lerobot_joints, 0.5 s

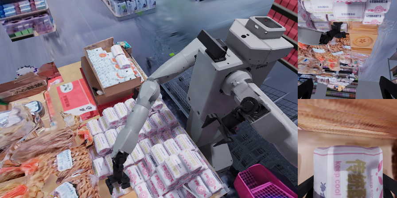R joints -64 3 91 37 -18 -10 35, 728 238 41, 27 54 -80, 92 11 38, 81. L joints -48 71 91 -153 7 -40 91, 285 315 522, 61 -6 -79, -3 99 -11, 89. Camera 694 622 1297, -24 -59 -77, -93 37 1
{"right_j1.pos": -64.3, "right_j2.pos": 2.8, "right_j3.pos": 91.1, "right_j4.pos": 37.4, "right_j5.pos": -17.6, "right_j6.pos": -10.2, "right_j7.pos": 35.1, "right_grip.pos": 90, "left_j1.pos": -47.7, "left_j2.pos": 70.7, "left_j3.pos": 90.8, "left_j4.pos": -153.4, "left_j5.pos": 7.3, "left_j6.pos": -40.3, "left_j7.pos": 91.4, "left_grip.pos": 99}

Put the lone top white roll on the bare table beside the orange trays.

{"right_j1.pos": -63.2, "right_j2.pos": 2.9, "right_j3.pos": 89.3, "right_j4.pos": 37.2, "right_j5.pos": -15.6, "right_j6.pos": -10.5, "right_j7.pos": 35.8, "right_grip.pos": 100, "left_j1.pos": -47.7, "left_j2.pos": 70.7, "left_j3.pos": 90.8, "left_j4.pos": -153.4, "left_j5.pos": 7.3, "left_j6.pos": -40.3, "left_j7.pos": 91.4, "left_grip.pos": 99}
